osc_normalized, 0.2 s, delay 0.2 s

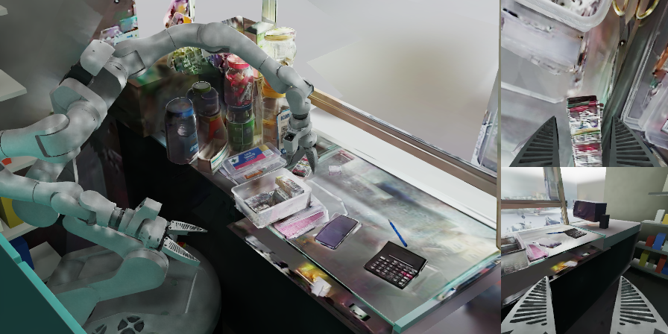R 337 -262 99, 93 1 -37, 1 -100 1, 119. L 622 290 31, 7 16 -98, -89 45 0, 92. Camera 609 -1489 1236, -8 82 -56, 99 10 0

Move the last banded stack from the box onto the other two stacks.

[0.000, 0.000, 0.000, 0.000, 0.000, 0.000, -0.98, -0.001, -0.001, 0.075, 0.000, 0.000, 0.000, -0.58]
